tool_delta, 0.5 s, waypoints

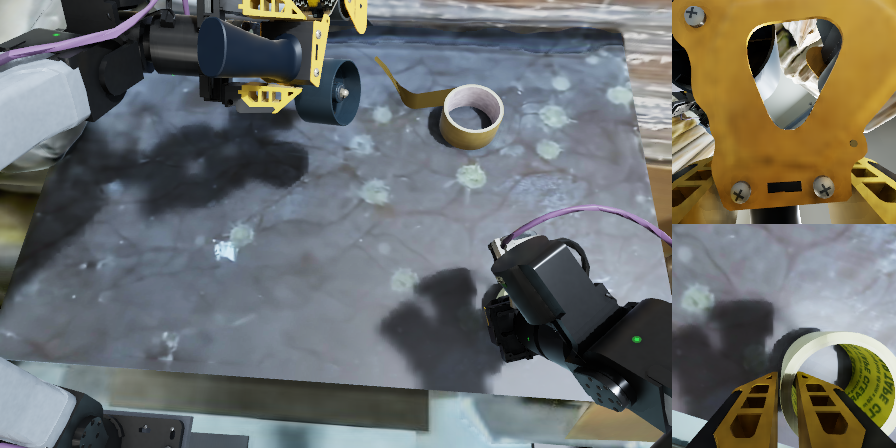R 182 619 148, -10 91 40, 97 0 25, 11. L -63 387 355, 99 11 -4, 10 -67 73, 60. Camera 663, -5 92 40, 100 5 0

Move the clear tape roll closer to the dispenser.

R567488451533518516489 L500500500500500500461
